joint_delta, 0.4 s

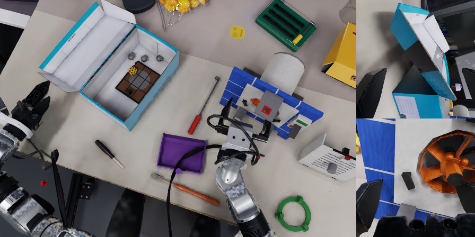R joints -38 -23 36 -10 33 26 -44, 414 -55 109, 100 6 -4, 6 -98 17, 83. L joints -6 49 69 31 -97 76 7, 265 411 92, 97 -3 -26, 24 -28 93, 82. Camera 140 12 807, 25 11 -96, 39 -92 0

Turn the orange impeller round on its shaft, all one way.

R499519514528483483498501 L500500500500500500500501
